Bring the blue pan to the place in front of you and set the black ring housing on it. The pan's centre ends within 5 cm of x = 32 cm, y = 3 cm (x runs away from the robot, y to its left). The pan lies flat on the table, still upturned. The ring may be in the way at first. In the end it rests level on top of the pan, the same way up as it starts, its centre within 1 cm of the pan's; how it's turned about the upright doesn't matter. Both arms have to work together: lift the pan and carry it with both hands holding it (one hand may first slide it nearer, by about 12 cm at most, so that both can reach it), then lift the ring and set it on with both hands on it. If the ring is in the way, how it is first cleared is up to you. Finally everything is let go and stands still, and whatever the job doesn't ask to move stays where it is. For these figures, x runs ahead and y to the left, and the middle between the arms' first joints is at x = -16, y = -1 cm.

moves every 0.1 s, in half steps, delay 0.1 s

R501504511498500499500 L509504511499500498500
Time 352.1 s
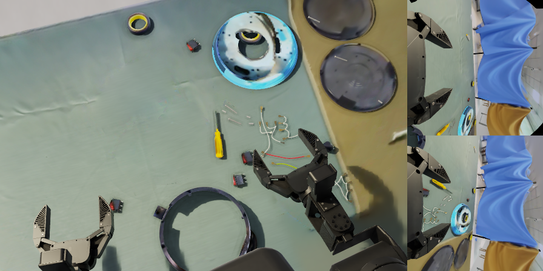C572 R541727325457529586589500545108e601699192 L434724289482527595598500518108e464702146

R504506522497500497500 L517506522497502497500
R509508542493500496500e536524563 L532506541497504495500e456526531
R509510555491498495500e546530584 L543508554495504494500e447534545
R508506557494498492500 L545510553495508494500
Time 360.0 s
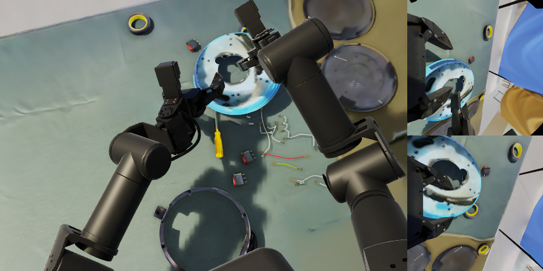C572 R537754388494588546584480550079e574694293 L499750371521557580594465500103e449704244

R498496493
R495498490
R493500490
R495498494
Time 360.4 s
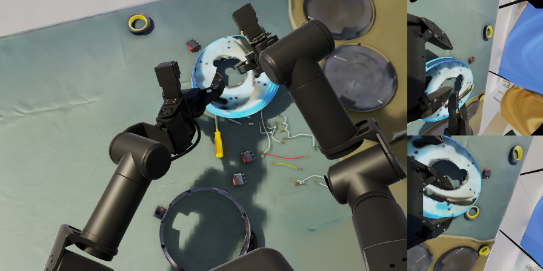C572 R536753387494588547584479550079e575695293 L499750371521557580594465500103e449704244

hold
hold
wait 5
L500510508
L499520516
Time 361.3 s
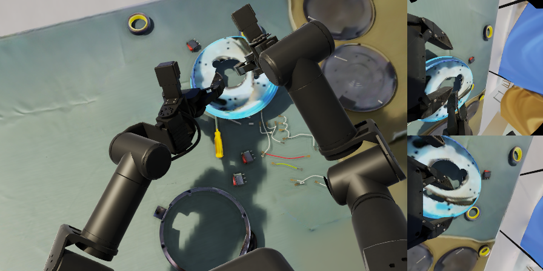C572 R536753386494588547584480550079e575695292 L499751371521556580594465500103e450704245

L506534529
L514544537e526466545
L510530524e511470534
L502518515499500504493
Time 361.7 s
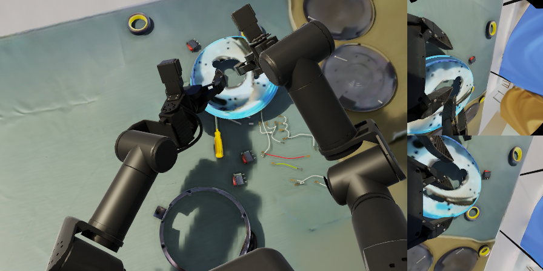C572 R536753386494588547584480550079e575695292 L500758377521557580594465500103e453700250

Re510490509 L506516514500500500493
Re512488510 L505512510499502502460
R507498506 L501504504501502504460
L504500499499502502464
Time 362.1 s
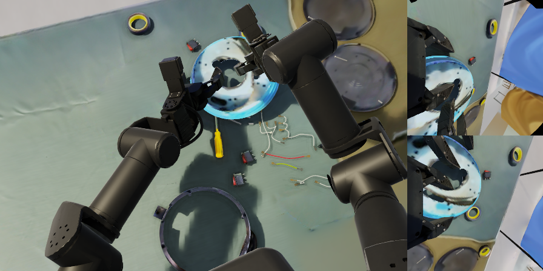C572 R536753387494588547584480550079e576694293 L501759379522556580594465500072e453696254

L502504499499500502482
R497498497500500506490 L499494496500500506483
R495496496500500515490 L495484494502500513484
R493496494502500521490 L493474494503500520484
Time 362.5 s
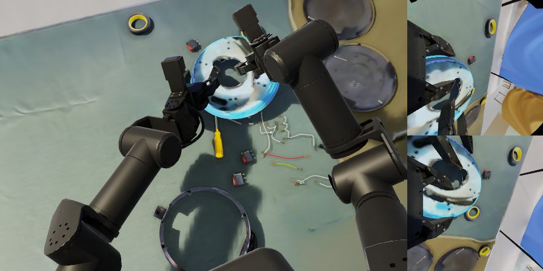C572 R536753386492588547585481550079e577695292 L500758378519557580595468500071e452695254

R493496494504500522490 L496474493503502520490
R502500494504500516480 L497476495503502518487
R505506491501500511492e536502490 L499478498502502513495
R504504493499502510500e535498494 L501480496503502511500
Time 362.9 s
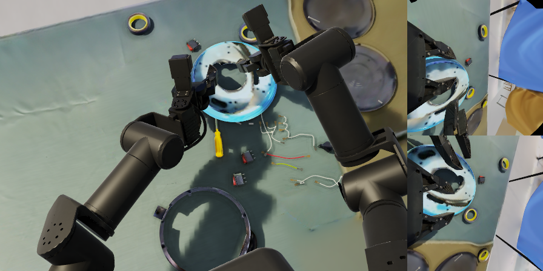C572 R533751385478584549586493550055e583697289 L499753377512558581598481499055e450694255

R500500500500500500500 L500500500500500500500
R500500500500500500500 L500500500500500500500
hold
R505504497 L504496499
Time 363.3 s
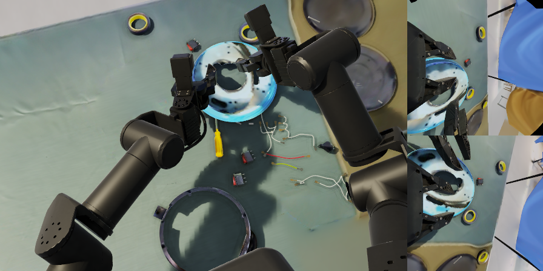C572 R533750386477584550586495550055e585697289 L499752377511557581598483499055e449694255

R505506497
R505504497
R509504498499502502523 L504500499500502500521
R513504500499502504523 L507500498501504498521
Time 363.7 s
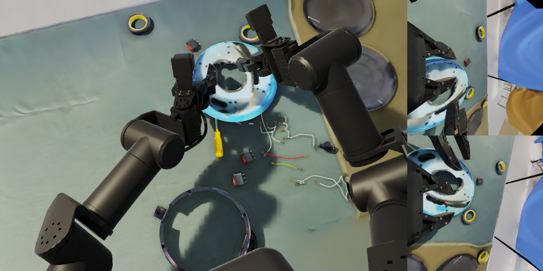C572 R533750386476583550586495550059e587697289 L499752377511557581598483499059e449694255

R522506502498502506540 L511500497501504496538
R526506503500502508530 L512500495501506496528
R522524504500502506520e533494493 L511512497501504496518
R512540501499502504508e522496496 L504524499501502498507
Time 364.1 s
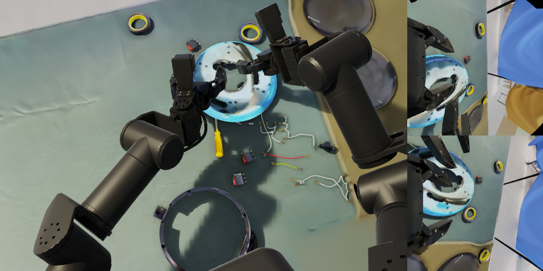C572 R536751387471581550587500549099e590697288 L500752377515556581598481496096e449694254

R511552499 L504532499
R505546497 L506528502
R502538499 L506522502e510494507
R501532498 L504518499e506492508
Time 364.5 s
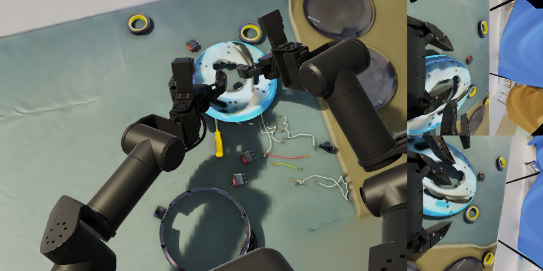C572 R537758388471582550587501549101e592697287 L501757377515556581598480496097e451695255

R501528496 L503510503
R501522496 L503508503
R501520496 L504506501
R501520498 L504508501
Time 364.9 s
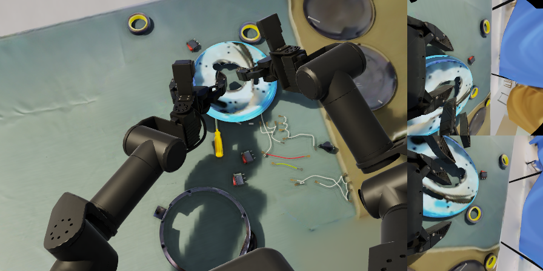C572 R537762388471582550587501549101e591697286 L500760378515556581598480496097e452694256

R501522498 L506508502
R501520496 L506508500
R501514496499500498460 L504504501500500500460
R503508497499500498460 L504500501502500501460
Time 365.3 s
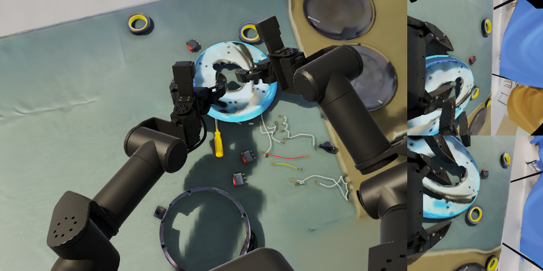C572 R537764388472582550587500549098e591698286 L501761378515557581598480496094e453693256

R501506498498500499460 L502498501501502502460
R503506497498500499460 L499504498499500502465
R504506495498500499460 L499504498498500499466
R504506495498500499460 L499504498498500499466
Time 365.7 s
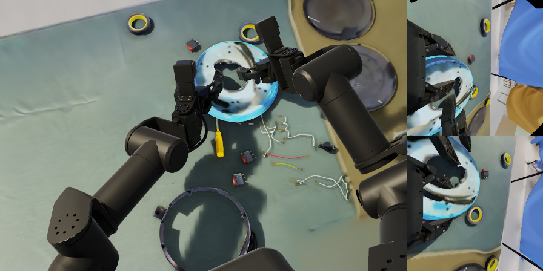C572 R536764388472582550587500549083e590697287 L501761378515556582598480495073e453692257

R504506495 L499504498
R503506497 L499504498
R503506497 L499504498
R503506497 L499504498
R503506497 L499504498
R503506497
R503506497
R503506497
R503506497
R503506497
R503506497
R503502497 L499498498
R503498497 L499494498
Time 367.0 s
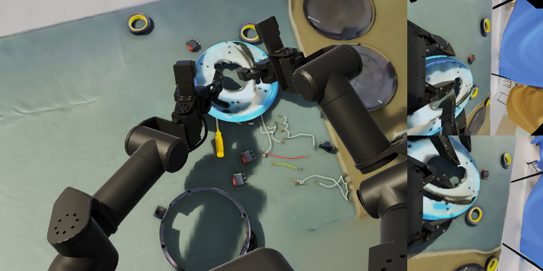C572 R536764388471582550587500549083e591697287 L501761378515556582598480495073e453692257

R502488499 L500484500
R504478501 L501474502
R501464504 L499462504
R498452508 L496450507
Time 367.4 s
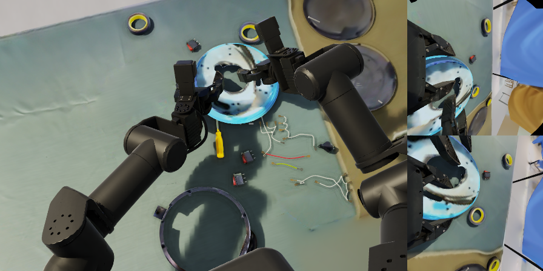C572 R536763386472583548587501550083e591697287 L501759376515558580598480495073e450692257

R496452507 L492450506
R494456505 L491456504
R494468505 L491466504
R496476507 L492474506
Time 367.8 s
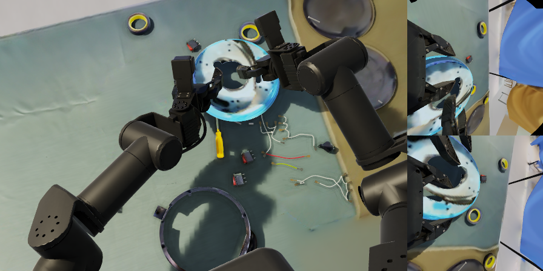C572 R535756385472583548587501550083e591696287 L500752376515557580598481495073e446690256

R498484508 L496482507
R500486508 L498486508
R502488509 L498488508
R502488509 L498488508
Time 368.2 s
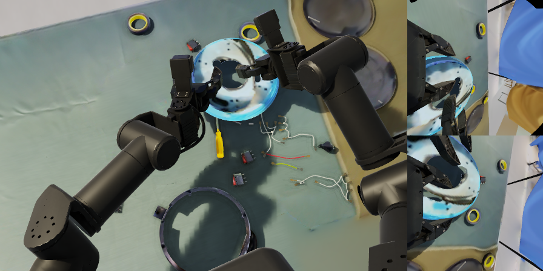C572 R535756385472583548587501550083e591696288 L500752376515557580598480495073e445690256

R500490508 L498488508
R500490508 L498490506
R501494504 L499494504
R501496502
hold
